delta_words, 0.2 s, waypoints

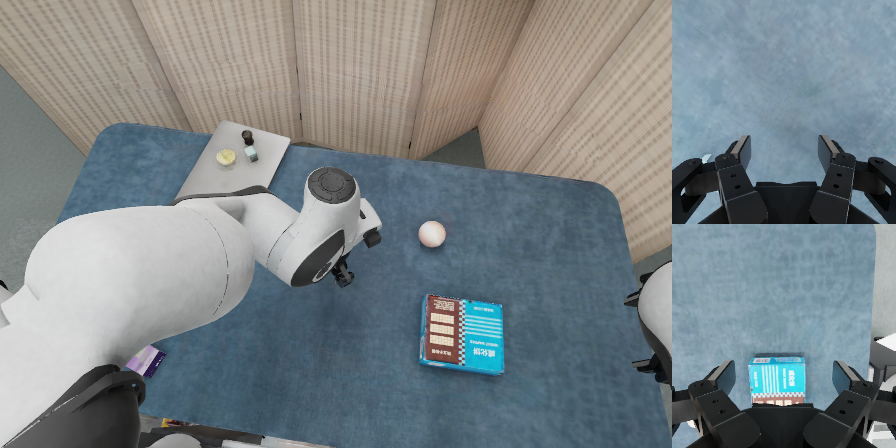R 444 597 110, 0 100 0, -18 0 -98, 85. L -9 808 291, -1 100 -1, 48 -1 -88, 60. Camera 897, 0 90 44, 100 0 0

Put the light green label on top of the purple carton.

R right 0 L left 77 down 3 away 31 tipaway 1 ccw 19 close 13
